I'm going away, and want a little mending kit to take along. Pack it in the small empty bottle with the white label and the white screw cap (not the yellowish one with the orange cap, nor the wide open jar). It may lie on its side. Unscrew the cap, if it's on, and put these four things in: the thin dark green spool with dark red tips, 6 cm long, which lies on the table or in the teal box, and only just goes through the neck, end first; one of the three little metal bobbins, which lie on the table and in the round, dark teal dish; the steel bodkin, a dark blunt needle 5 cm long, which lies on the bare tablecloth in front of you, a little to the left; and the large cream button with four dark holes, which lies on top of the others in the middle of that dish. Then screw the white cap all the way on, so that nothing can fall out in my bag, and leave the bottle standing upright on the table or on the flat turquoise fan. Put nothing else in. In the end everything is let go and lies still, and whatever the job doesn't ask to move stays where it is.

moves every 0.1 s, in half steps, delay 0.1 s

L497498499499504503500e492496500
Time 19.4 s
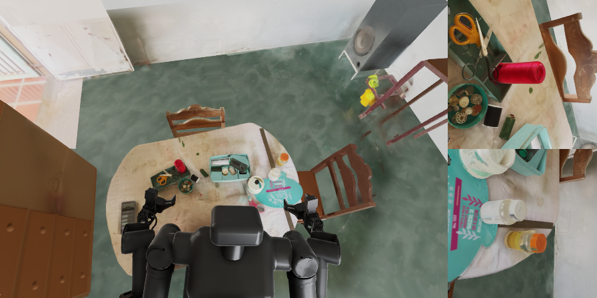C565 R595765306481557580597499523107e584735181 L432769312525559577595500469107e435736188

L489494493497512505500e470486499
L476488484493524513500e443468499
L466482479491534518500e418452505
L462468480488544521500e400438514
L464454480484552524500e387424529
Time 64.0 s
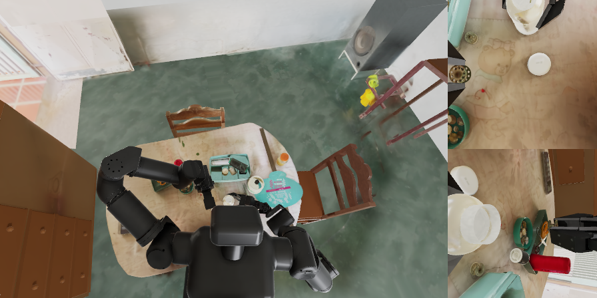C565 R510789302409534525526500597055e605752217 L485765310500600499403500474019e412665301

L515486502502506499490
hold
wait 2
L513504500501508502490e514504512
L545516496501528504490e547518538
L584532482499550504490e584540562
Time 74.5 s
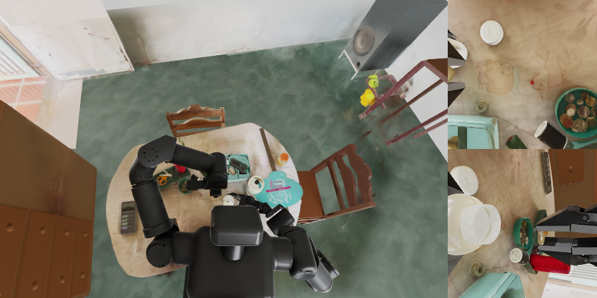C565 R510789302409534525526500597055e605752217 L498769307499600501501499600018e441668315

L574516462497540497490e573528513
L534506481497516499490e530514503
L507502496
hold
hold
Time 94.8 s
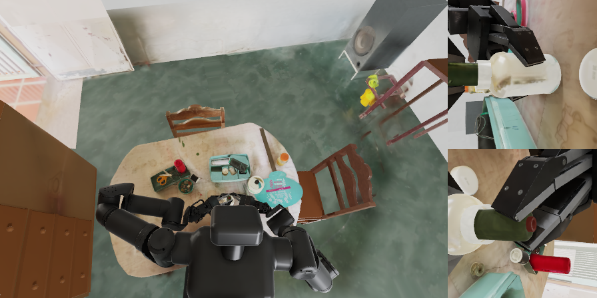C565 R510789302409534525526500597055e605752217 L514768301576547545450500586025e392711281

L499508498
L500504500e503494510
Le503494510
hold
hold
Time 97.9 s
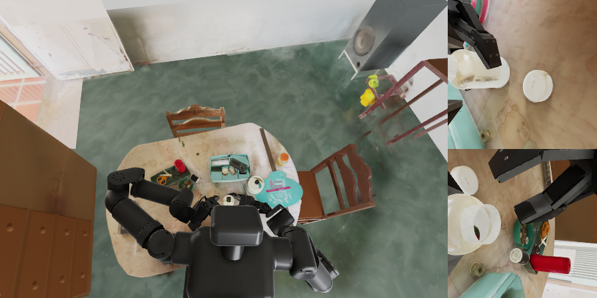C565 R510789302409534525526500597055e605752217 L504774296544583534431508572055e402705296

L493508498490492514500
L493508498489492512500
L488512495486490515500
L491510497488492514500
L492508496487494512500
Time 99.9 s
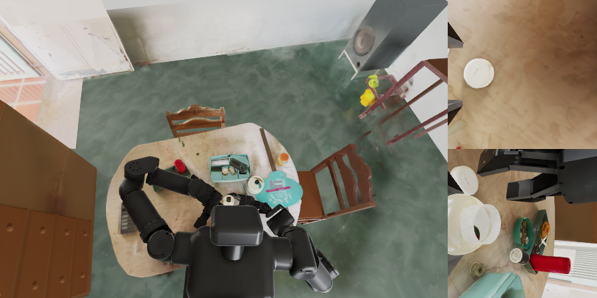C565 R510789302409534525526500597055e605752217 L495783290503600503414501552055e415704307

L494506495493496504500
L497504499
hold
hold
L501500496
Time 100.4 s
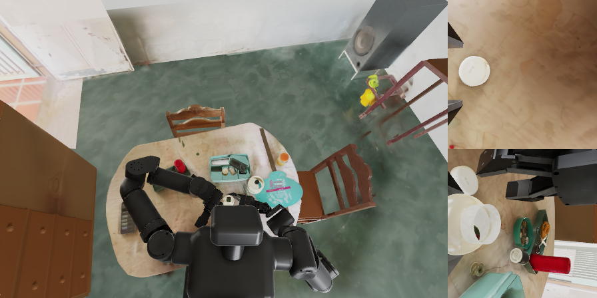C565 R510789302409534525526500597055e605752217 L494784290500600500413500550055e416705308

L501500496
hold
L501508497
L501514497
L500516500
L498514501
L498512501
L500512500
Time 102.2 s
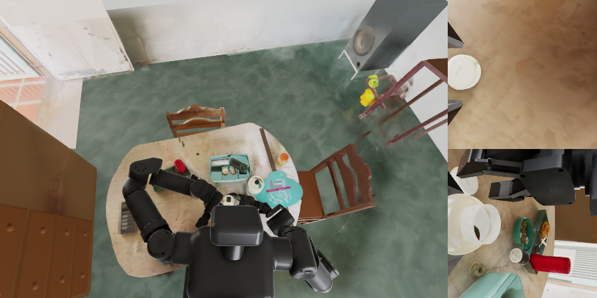C565 R510789302409534525526500597055e605752217 L494792290500600499413500550055e417708308

L500506500
hold
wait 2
L501506502
L501510502
L500510500
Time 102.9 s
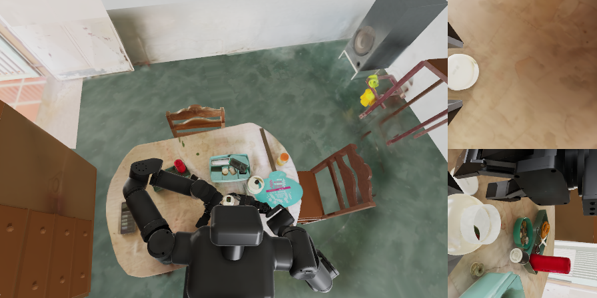C565 R510789302409534525526500597055e605752217 L494793290500600500413500550055e417709307

L502508499
L502510499
L500510500
L500510500
L502510499
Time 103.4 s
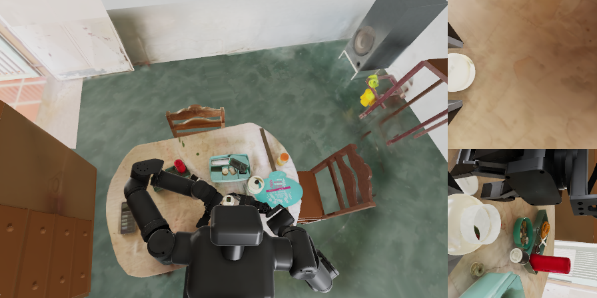C565 R510789302409534525526500597055e605752217 L494796289500600499413500550055e418710307

L502510499
L500510500
L501508502
hold
hold
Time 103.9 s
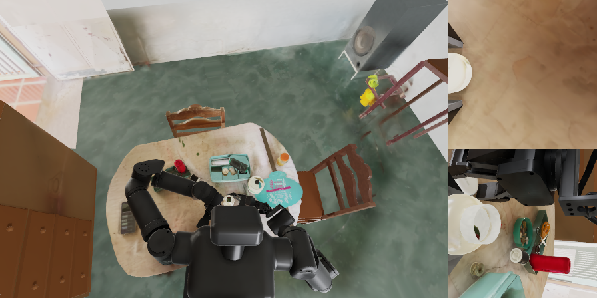C565 R510789302409534525526500597055e605752217 L494798289500600499413500550055e418711308

hold
hold
L500500500500500500460
L500500500500500500460
L500500500500500500460
L500500500501500502461
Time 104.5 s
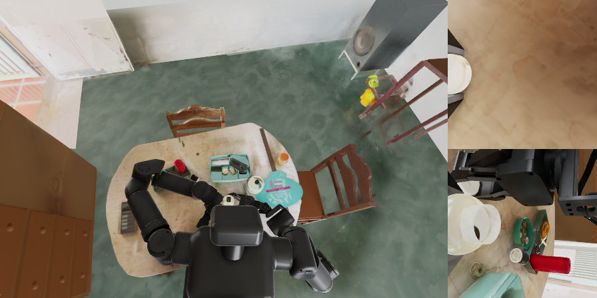C565 R510789302409534525526500597055e605752217 L494798290500600499413500550040e418711308

L500500500501500502461
L499500498500500500461
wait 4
L500460500
L500418500
L505398509
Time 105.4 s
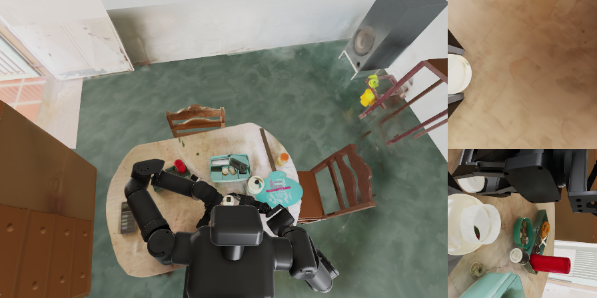C565 R510789302409534525526500597055e605752217 L494793288499600499413500550040e418709308

L505398509
L505398509
L504400507
L503440510
L502480508
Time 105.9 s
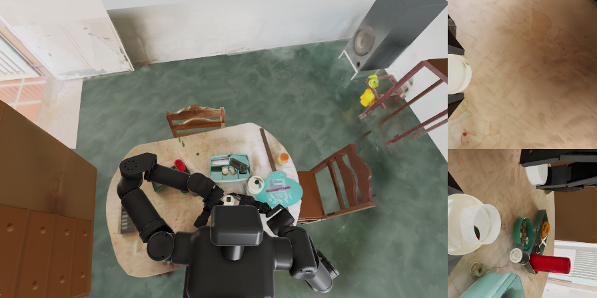C565 R510789302409534525526500597055e605752217 L494768289499600499413500550040e416697309

hold
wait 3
L513498500497500499490e513488508
L540500502493498498490e547456529
L566504511491494499490e588416546
L573510532496488501490e616382541
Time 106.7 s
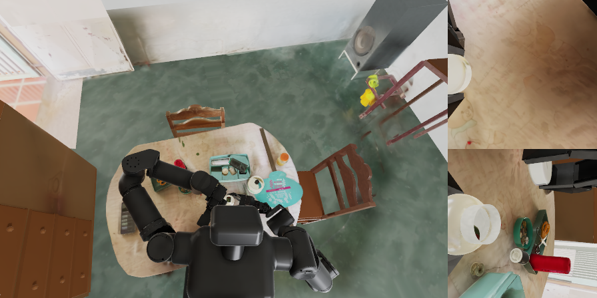C565 R510789302409534525526500597055e605752217 L500768289502600495413504548040e421691311

L564514558508482506490e624370522
L544514574517480507490e611384501
L523508562514486504490e573422492
L504504534508494504490e529466493
L500502513
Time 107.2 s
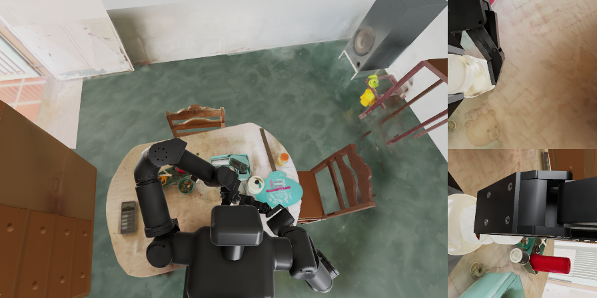C565 R510789302409534525526500597055e605752217 L513770300501600499407501536040e444667315

hold
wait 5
L500504500
L498508501
L498508501
L500510500e487526506
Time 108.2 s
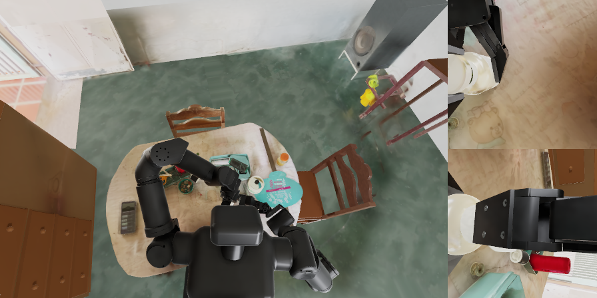C565 R510789302409534525526500597055e605752217 L513771301499600500407499536040e446666315

L502510499e486532509
L503508497
L502506499
L503506501
L502510499e489524505
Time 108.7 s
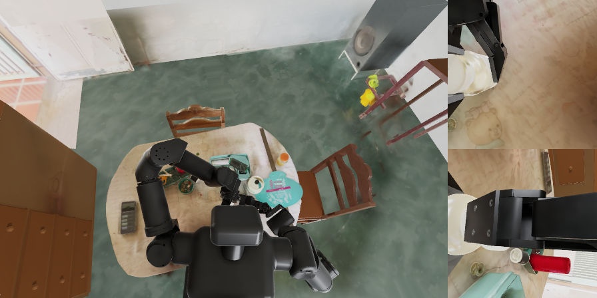C565 R510789302409534525526500597055e605752217 L513773301499600500407499536040e444671317

L500510500e487528506
L501508502
L501506502
L503508501
L503508501
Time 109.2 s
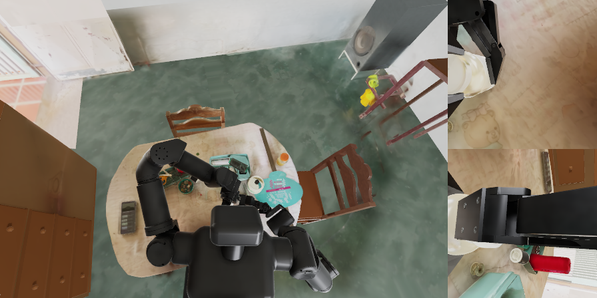C565 R510789302409534525526500597055e605752217 L513775300500600500407500536040e443674317

L503508501e490522503
L503506501e489520504
L503504501
L500500500
hold
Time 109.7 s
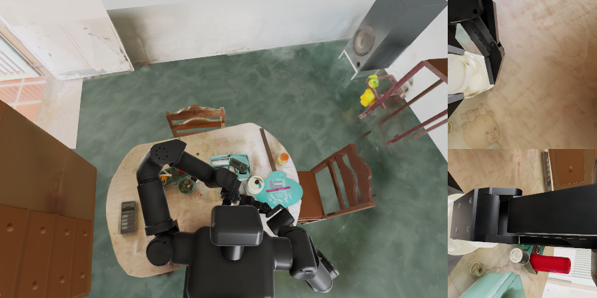C565 R510789302409534525526500597055e605752217 L513776300499600500407499536040e443676318

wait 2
L500500500500530500490
L500500500500558500490
L501500502501566502490
L501500502501566502490
L501500502501568502490e527514506
L501498502500568500490e523524507
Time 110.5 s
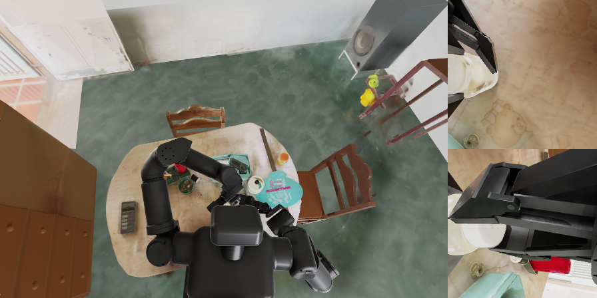C565 R510789302409534525526500597055e605752217 L513776300499600500437499578040e449675318

L501502502498566501490
L501502502501566502490
L501502502501568502490
L501502502500568500490e514542506
L501500502500554500490e506544506
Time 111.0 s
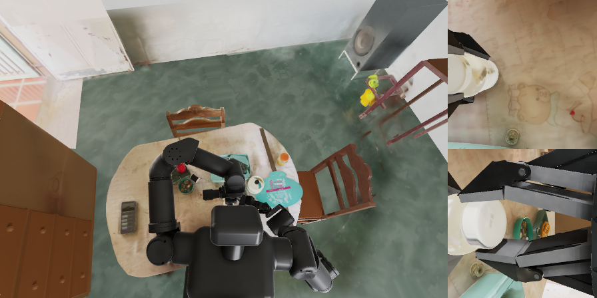C565 R510789302409534525526500597055e605752217 L513776300499600499496500600040e456679319

L501504502500540500490
L501502502502536499490
L500502500502534499490
L498500501500534500490e504484499
L500500500500500500490
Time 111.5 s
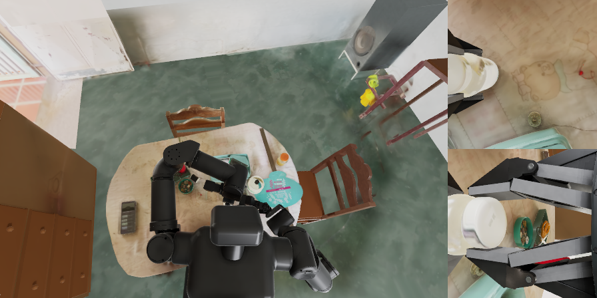C565 R510789302409534525526500596056e605752217 L513776300500600499532501595041e457687320

L500500500500500500490
L501500502498506501490
hold
hold
hold
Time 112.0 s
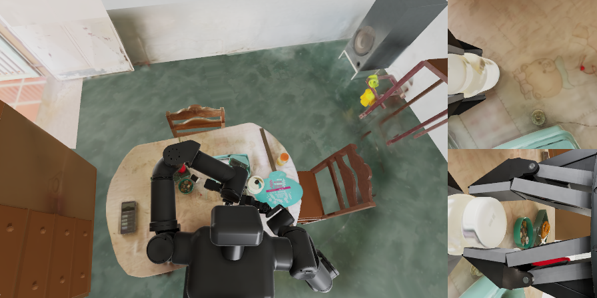C565 R510789302409534525526499597055e605752217 L513776300500600498534502594041e457685320

R500500500500500500524 L500500500500500500522
R500500500500500500524 L500500500500500500522
R500500500500500500520 L500500500500500500520
R500500500500500500506 L501500502500500500506
hold
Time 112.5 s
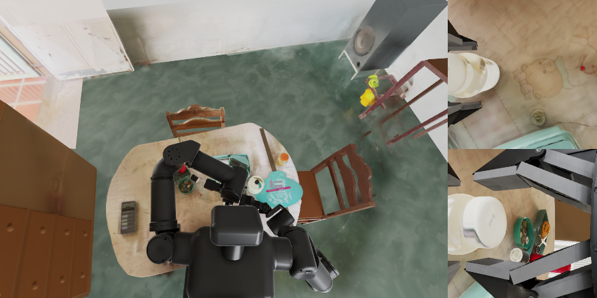C565 R510789302409534525526499597077e606751217 L514776300500600499534501594061e457685320

hold
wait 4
R523482493 L500474500
R546464488 L500448500
R569448485 L483422507e476412484
R579438479 L465410509e457394476
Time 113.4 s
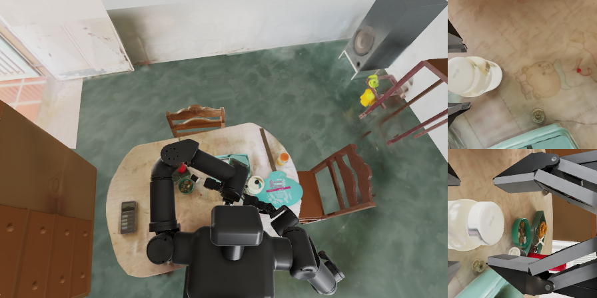C565 R516784300409534524526500597078e610747215 L513769300499600497534503594062e455680319

R583430478 L445410517
R579424479 L436416516
R546454488 L459452511e448454474
R513488496 L491484505e485468486
L497498503
